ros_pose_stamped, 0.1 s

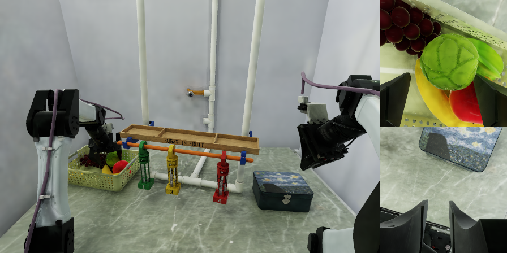R 181 -315 233, 65 19 -74, 29 -96 1, 25. L 475 363 64, 49 -5 -87, 21 -96 17, 82. Camera -321 -11 520, 94 3 -35, 3 -100 0
right_pose: {position: {x: 0.1807, y: -0.3152, z: 0.2330}, orientation: {x: -0.922, y: -0.139, z: -0.358, w: 0.051}}
right_gripper: {position: 0.0250}
left_pose: {position: {x: 0.4745, y: 0.3635, z: 0.0643}, orientation: {x: 0.960, y: 0.125, z: 0.246, w: 0.058}}
left_gripper: {position: 0.0816}

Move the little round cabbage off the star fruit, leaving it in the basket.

right_gripper: {position: 0.0253}
left_pose: {position: {x: 0.4951, y: 0.3577, z: 0.0688}, orientation: {x: 0.952, y: 0.122, z: 0.272, w: 0.071}}
left_gripper: {position: 0.0817}
